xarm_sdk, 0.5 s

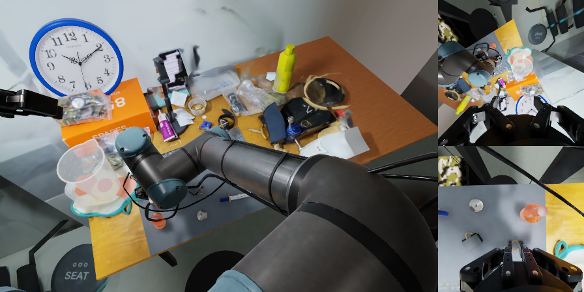R 390 212 17, 0 0 -100, -39 92 0, 20. L 377 355 432, 49 -2 -87, 2 100 -1, 88. Camera 85 -1 769, 56 4 -83, 4 -100 -2
right.set_servo_cartesian([389.9, 211.9, 17.0, -179.9, -0.1, -156.8])
right.set_gripper_position(196)
left.set_servo_cartesian([377.3, 354.9, 431.6, -179.2, 29.7, 179.2])
left.set_gripper_position(850)

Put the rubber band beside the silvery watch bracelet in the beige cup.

right.set_servo_cartesian([426.1, 204.9, 76.6, -180.0, 0.1, -156.8])
right.set_gripper_position(105)
